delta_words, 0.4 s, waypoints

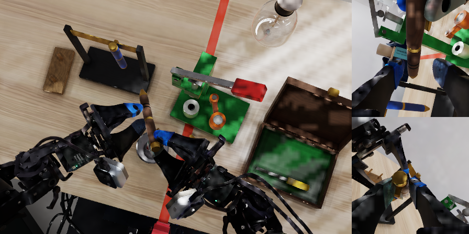R -36 617 102, -79 -14 59, 49 -73 48, 16. L -60 649 149, 85 12 51, 14 88 -44, 35. Camera 818, 0 98 22, 100 0 0

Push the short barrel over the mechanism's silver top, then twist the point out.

R right 1 up 2 tipaway 4 ccw 8 tipright 16 close 16 L left 2 up 7 away 5 tipnear 3 cw 8 tipleft 16 open 1
